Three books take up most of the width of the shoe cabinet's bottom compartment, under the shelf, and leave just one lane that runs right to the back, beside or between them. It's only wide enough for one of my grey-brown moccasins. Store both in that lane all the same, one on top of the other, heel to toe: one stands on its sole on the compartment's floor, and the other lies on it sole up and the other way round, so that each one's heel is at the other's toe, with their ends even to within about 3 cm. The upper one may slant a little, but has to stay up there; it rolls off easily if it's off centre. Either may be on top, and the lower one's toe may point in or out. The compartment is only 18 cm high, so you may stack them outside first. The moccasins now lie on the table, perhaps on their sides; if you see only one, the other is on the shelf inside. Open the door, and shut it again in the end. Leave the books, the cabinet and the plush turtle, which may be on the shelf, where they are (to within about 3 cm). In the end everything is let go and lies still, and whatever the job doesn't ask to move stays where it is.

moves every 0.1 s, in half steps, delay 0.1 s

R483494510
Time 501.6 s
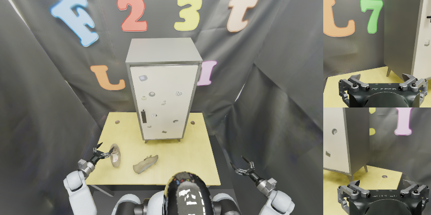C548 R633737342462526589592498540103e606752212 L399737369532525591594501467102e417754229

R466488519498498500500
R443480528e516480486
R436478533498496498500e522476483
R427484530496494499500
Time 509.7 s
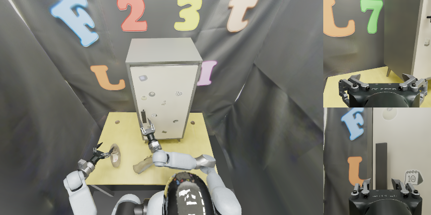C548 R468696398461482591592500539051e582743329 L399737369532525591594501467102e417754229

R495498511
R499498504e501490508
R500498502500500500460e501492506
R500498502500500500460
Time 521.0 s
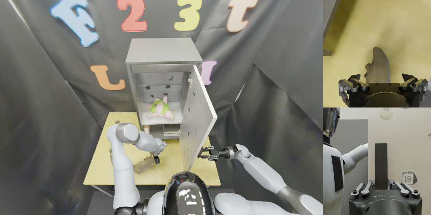C548 R554695331402483491491500600030e661685257 L482790361487599510552515416102e453637332

R503500510
R503500510
R503500510
R503500510
R503500510
R503500510 L507514505498496502500
R503500510 L514526512499490504500
R503500510 L519548520499486506500
R503500510 L521560525499482506500
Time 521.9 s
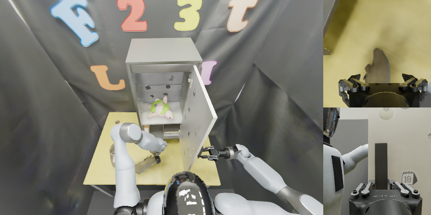C548 R554695331402483491491500600030e661685257 L484794362485598508556516419102e456640334

R503500510 L514542518501488504500
R503500510 L504542516501494504500e495552525
R503500510 L495558509497496504500e490568530
R503500510 L494564501494496503500
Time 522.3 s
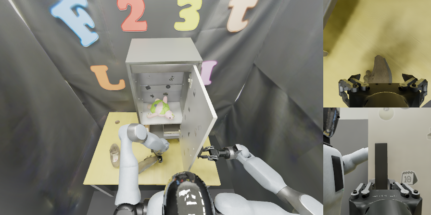C548 R554695331402483491491500600030e661685257 L486804365480598507561517423102e461650340

R503500510 L493552507
R503500510 L491538505
R503500510 L492526501e485532510
R503500510 L498512500e485520506
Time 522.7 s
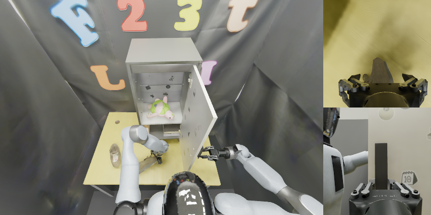C548 R554695331402483491491500600030e661685257 L484814366479598505562517423102e461659344

R503500510 L500504498
R503500510 L502500500500500502460
R503500510 L500500500500500502460
R503500510 L502502498500500500460
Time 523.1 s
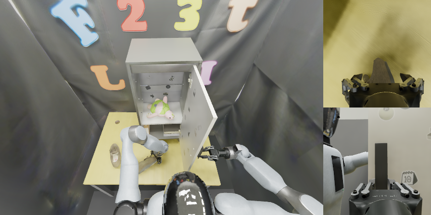C548 R554695331402483491491500600030e661685257 L484814366479598505562517424083e459661344

R503500510 L500502498500500500460
R503500510 L500500498500500500460
R503500510 L502500498500500500460
R503500510 L502502498500500500460
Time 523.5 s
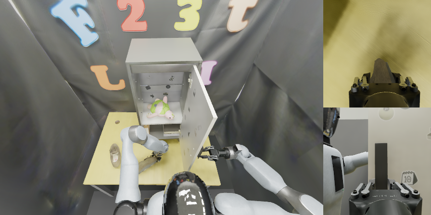C548 R554695331402483491491500600030e661685257 L484815366479598505562518424054e459661344

R503500510 L500502498500500500460
R503500510 L500488498
R503500510 L501476496
R503500510 L500454498
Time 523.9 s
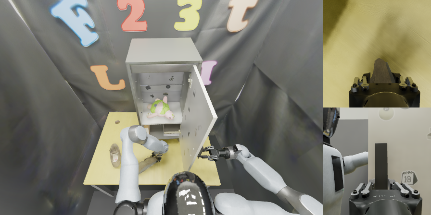C548 R554695331402483491491500600030e661685257 L484814366479598505562517424054e459660344

R503500510 L498440500
R503500510 L498446500
R503500510 L500460498
R503500510 L500480498
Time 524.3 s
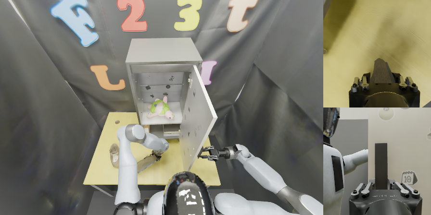C548 R554695331402483491491500600030e661685257 L484804365479598505562518424054e457653341

R503500510 L500492502
R503500510
R503500510
R503500510
R503500510
R503500510
R503500510
R503500510
R503500510 L500496502502506502490
R503500510 L501492504504514503490
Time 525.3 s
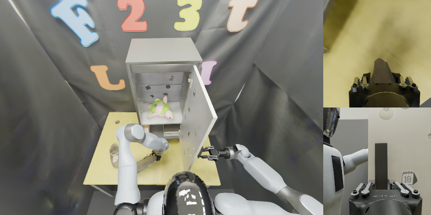C548 R554695331402483491491500600030e661685257 L484802365479598506562518423054e457651340

R503500510 L502488504511524505490
R503500510 L504484503515532504490
R503500510 L505484495515534504490
R503500510 L505486493517534504490
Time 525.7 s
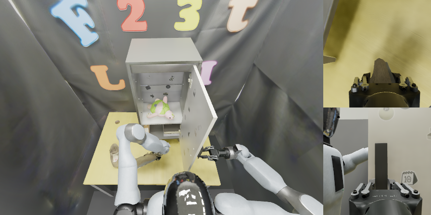C548 R554695331402483491491500600030e661685257 L485799368478596518547526416054e458648339

R503500510 L505488489518534502490
R503500510 L502490486518534500490e479494495
R503500510 L502492482518532498490e467502498
R503500510 L507492479518530496490
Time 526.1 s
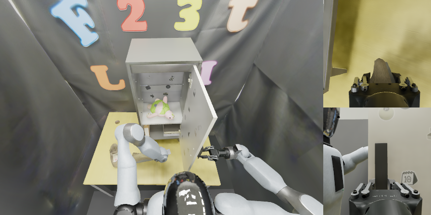C548 R554695331402483491491500600030e661685257 L486796368485592537525540412054e457645337

R503500510 L507492475518532496490
R503500510 L503490475517532494490e462510499
R503500510 L503488475517530492490e448516501
R503500510 L504490471517528492490
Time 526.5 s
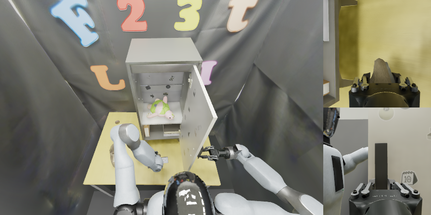C548 R554695331402483491491500600030e661685257 L489793366499585552507552415054e451646337

R503500510 L506486471517530492490
R503500510 L504484471517530490490e455518498
R503500510 L503480475519528489490e445522497
R503500510 L503482475517528490490
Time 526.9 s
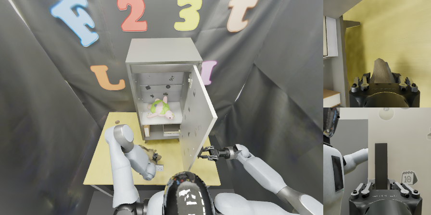C548 R554695331402483491491500600030e661685257 L491788363518576562492564424054e443648336

R503500510 L505480477517528488490
R503500510 L502476482519528488490e467512494
R503500510 L500478484519528488490e465514494
R503500510 L498478486517526488490
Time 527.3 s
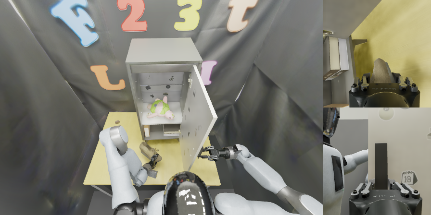C548 R554695331402483491491500600030e661685257 L494783360539564566483576437054e437651336

R503500510 L499478492517526488490
R503500510 L500478498519526488490
R503500510 L496482501518528486490
R503500510 L494486503518528486490e465524496
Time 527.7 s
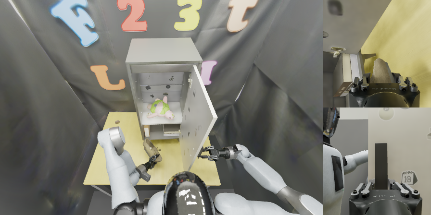C548 R554695331402483491491500600030e661685257 L496777358559550563480585451054e434653335

R503500510 L491490509519526488490e453528492
R503500510 L493490511518526486490
R503500510 L493492511518528484490
R503500510 L489496511518528484490e450540486
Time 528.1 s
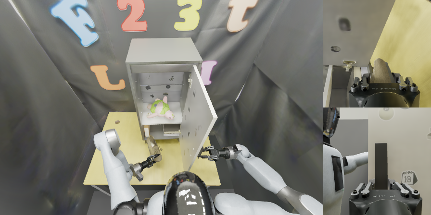C548 R554695331402483491491500600030e661685257 L497774358577535554481593467054e427659335

R503500510 L490500513516528484490e435544478
R503500510 L490500519516528484490
R503500510 L492500519516528482490
R503500510 L492504519516528482490e458562487
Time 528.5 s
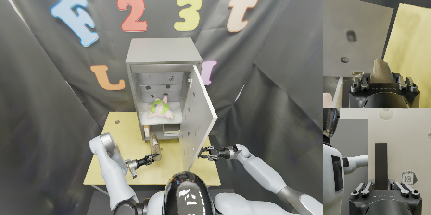C548 R554695331402483491491500600030e661685257 L496773359590519539488597481054e418668333

R503500510 L492506515512522486490e446554475
R503500510 L488504520509514491490
R503500510 L497500508503508496490
R503500510 L501500504e489508493
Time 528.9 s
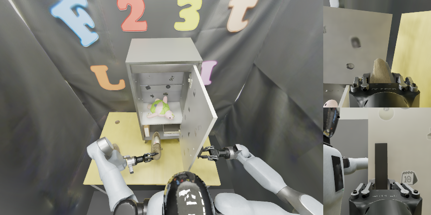C548 R554695331402483491491500600030e661685257 L495774361596508526494599490054e413677331

R503500510 Le489504491
R503500510
R503500510
R503500510
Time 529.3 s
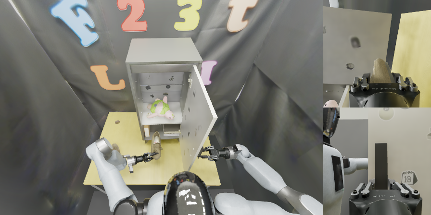C548 R554695331402483491491500600030e661685257 L495774361596508526494599490054e411678330

R503500510
R503500510
R503500510 L500502514
R503500510 L500502528
R503500510 L499506553500504502490e482514488
R503500510 L499508569501508504490e480520488
R503500510 L492504562
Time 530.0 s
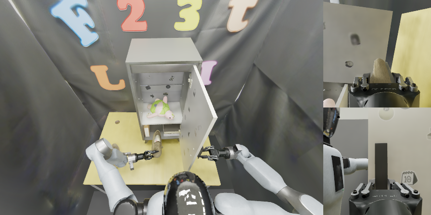C548 R554695331402483491491500600030e661685257 L495775367597509523494599488054e411679330

R503500510 L492506560
R503500510 L496512559498502502490
R503500510 L497506551e496520499
R503500510 L496506545e489522491
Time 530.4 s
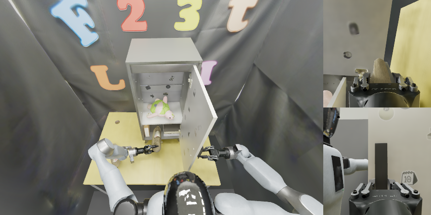C548 R554695331402483491491500600030e661685257 L495776379597510521493599488054e412683331

R503500510 L491510541
R503500510 L495508541
R503500510 L498504531
R503500510 L497504525
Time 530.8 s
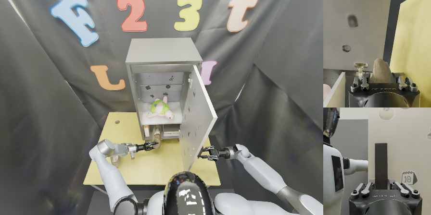C548 R554695331402483491491500600030e661685257 L494777386597510521492599488054e412687331

R503500510 L497506521
R503500510 L499504520e498512498
R503500510 L498504518e498512498
R503500510 L496504517
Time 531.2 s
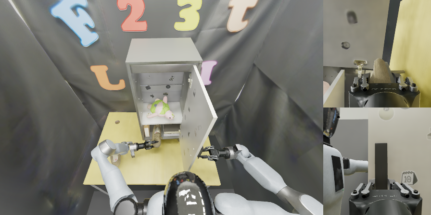C548 R554695331402483491491500600030e661685257 L494778390597510521492599488054e413689332

R503500510 L495506511
R503500510 L497506510
R503500510 L497508510
R503500510 L497508508
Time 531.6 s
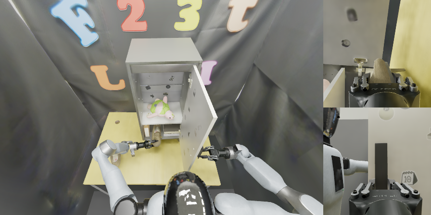C548 R554695331402483491491500600030e661685257 L494778392597509521493599489054e414690332

R503500510 L497508504
R503500510 L498506502500500502528
R503500510 L498506500500500502528
R503500510 L498506500500500502525
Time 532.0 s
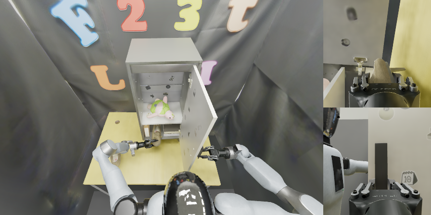C548 R554695331402483491491500600030e661685257 L494778393597509521493599489065e414691333

R503500510 L498506500500500502509
R503500510 L498506500
R503500510
R503500510
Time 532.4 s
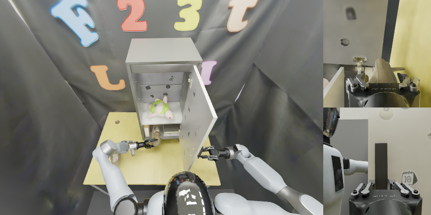C548 R554695331402483491491500600030e661685257 L494779393597510521492599489081e414691332

R503500510
R503500510
R503500510
R503500510
R503500510
R503500510
R503500510
R503500510
R503500510
R503500510 L485498496
R503500510 L471496492
R503500510 L444492491500498500521
R503500510 L430488489500498500521
R503500510 L447490493500498500515
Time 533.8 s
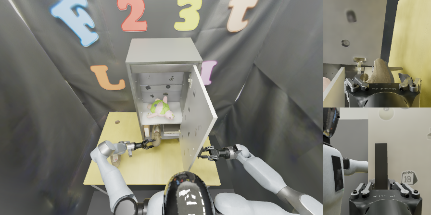C548 R554695331402483491491500600030e661685257 L487779390597511521492599489092e411690330

R503500510 L453492492496494497505
R503500510 L448490487491488491500e457504463
R503500510 L441498479484478488500e445506451
R503500510 L453498478480474484500
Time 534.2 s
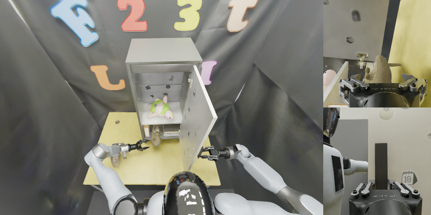C548 R554695331402483491491500600030e661685257 L475778388596509527495599485101e405690325

R503500510 L462498475479474481500
R503500510 L458500473479472481500
R503500510 L455504467478472483500
R503500510 L455504467478472483500
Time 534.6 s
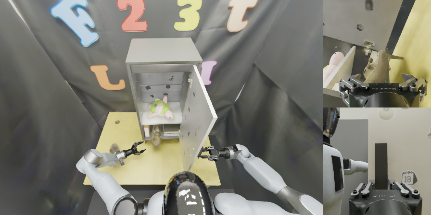C548 R554695331402483491491500600030e661685257 L465778384589503545511595472101e396691316

R503500510 L455502467479472481500
R503500510 L455502466479472481500
R503500510 L453502462480472482500e464498442
R503500510 L453502462480472482500e464496440
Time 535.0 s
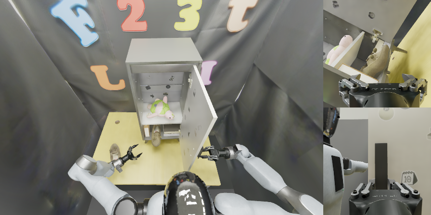C548 R554695331402483491491500600030e661685257 L455779378578501562529588462101e390690307

R503500510 L451498464479470481500
R503500510 L453498462479472481500
R503500510 L450496460481472480500
R503500510 L449494462481470480500
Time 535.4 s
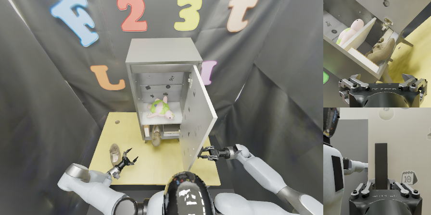C548 R554695331402483491491500600030e661685257 L444780371564502577548578459101e383689295

R503500510 L449492462481470480500
R503500510 L449490462483472480500
R503500510 L449490462485472478500
R503500510 L449492462485470478500
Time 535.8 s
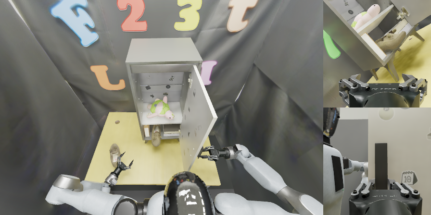C548 R554695331402483491491500600030e661685257 L432780364546506588566565461101e379686281

R503500510 L453494464487470477500
R503500510 L455492467489470475500e499530323
R503500510 L460500469489472477500e504538312
R503500510 L453506464490464471500e509550287
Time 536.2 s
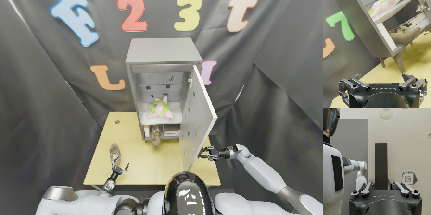C548 R554695331402483491491500600030e661685257 L421779357530509595579553470101e377685270

R503500510 L456518457489460465500e515564286
R503500510 L456524457491456463500e521576277
R503500510 L460534459493456463500e532594262
R503500510 L466540458493460465500e545604238
